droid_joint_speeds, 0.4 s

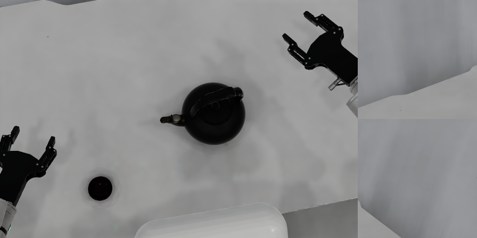R joints -11 105 -88 -80 -58 -43 60, 433 -248 233, 85 49 -18, 52 -79 32, 48. L joints 28 -117 83 89 -102 -50 103, 339 266 162, 85 -36 -38, -43 -90 -11, 62. Camera 97 37 1018, 26 -5 -96, -18 -98 0

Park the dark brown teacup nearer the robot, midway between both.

[0.17, -0.77, -0.47, -0.58, -0.55, 0.31, 0.95, 0.24, 0.12, 0.49, 0.47, 0.50, 0.50, 0.30, -0.75, 0.00]
